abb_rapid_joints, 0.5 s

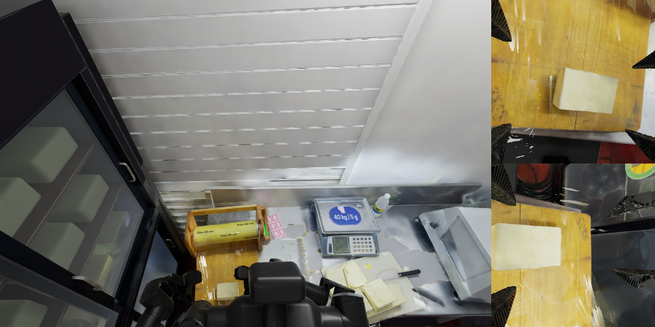R joints -23 -20 68 -123 5 63 40, 223 154 119, -5 65 -76, 100 8 0, 95. L joints 54 48 26 -132 -8 20 -64, 210 311 112, 11 -44 -89, -97 -23 -1, 95. Camera -115 61 1396, 68 2 -73, 0 -100 -2
T_ROB_R: MoveAbsJ [-22.8,-20.1,67.6,-123.4,5.2,62.7,40.4], vmax, fine, tool0;
T_ROB_R: g_MoveTo 94.6;
T_ROB_L: MoveAbsJ [54.0,47.8,26.2,-131.9,-8.3,19.7,-63.7], vmax, fine, tool0;
T_ROB_L: g_MoveTo 94.6;

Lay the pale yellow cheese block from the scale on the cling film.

T_ROB_R: MoveAbsJ [-23.2,-20.7,67.1,-125.6,5.0,64.3,41.0], vmax, fine, tool0;
